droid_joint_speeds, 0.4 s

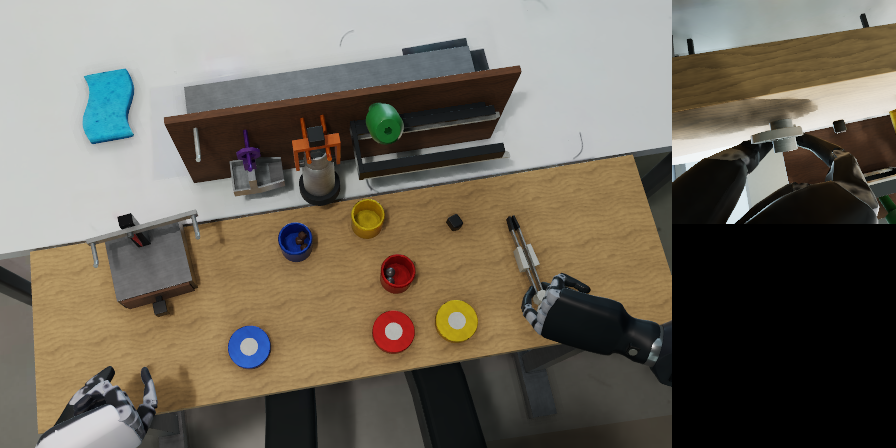R joints -13 -60 42 -2 -100 -4 -40, 379 -249 12, 80 21 -56, -11 97 21, 12, tips 7 101 170, 9 132 184, -6 95 121, -25 98 124, -43 98 120. L joints -8 95 -40 -29 101 15 39, 310 288 163, 87 -11 -49, -15 -99 -3, 30, tips 4 114 163, 5 169 168, 14 112 108, 34 115 106, 51 120 104. Camera 182 60 1021, 31 -4 -95, -13 -99 0

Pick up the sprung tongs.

[-0.01, -0.10, -0.04, -0.19, 0.10, -0.07, 0.13, 1.00, 0.000, 0.000, 0.000, 0.000, 0.000, 0.000, 0.000, 0.000, 0.000, 0.000, 0.000, 0.000, 0.000, 0.000, 0.000, -0.10, -0.24, 0.01, -0.18, 0.25, -0.10, -0.35, 0.51, 0.000, -0.006, 0.002, 0.000, 0.008, 0.000, 0.000, 0.000, 0.000, 0.000, 0.000, 0.000, 0.000, 0.000, 0.000]
